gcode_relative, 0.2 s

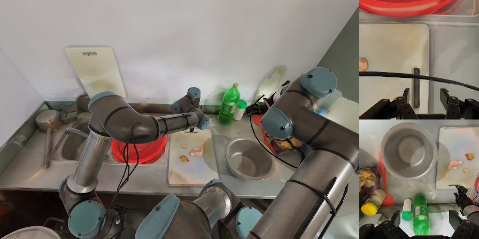R 374 -367 422, 47 2 -88, -1 100 1, 88. L 597 -102 47, 0 -1 -100, 100 3 0, 60. Camera -111 -42 928, 66 2 -75, 3 -100 1

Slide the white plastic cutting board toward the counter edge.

T2 G91 G1 X1.4 Y-1.7 Z-3.5 A0.0 B0.0 C-0.2 S29.8
